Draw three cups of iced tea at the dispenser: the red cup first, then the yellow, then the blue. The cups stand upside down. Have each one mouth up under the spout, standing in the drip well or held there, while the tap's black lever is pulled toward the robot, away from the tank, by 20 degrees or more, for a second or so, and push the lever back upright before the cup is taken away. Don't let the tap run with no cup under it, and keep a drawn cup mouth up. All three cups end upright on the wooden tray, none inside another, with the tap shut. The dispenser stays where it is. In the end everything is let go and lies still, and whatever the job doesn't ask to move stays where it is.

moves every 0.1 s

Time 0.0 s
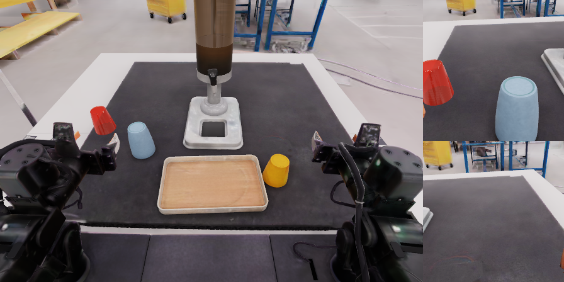C543 R576589347506505600600506493090 L432588351507507599600504492090

L493502508497498499500
L485505516493497499500
L477505526490495498500
L476492531494496498500
L481473533502498499500
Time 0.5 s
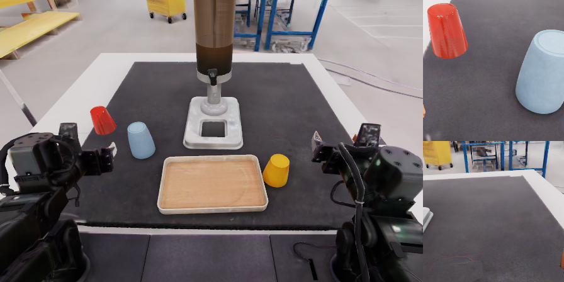C543 R576589347506505600600506493090 L424602355500532595600500500090

L481465538505498500500
L479468540503498501500
L479475538501497501500
L478482539498497501500
L479487539496496501500
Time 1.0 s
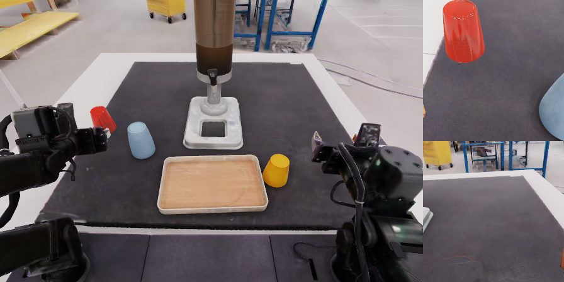C543 R576589347506505600600506493090 L415602369495544590600496507090

L480487538497496501500
L480492539495495501500
L480499539491493501500
L480502536490492500500
L481505536488491500500
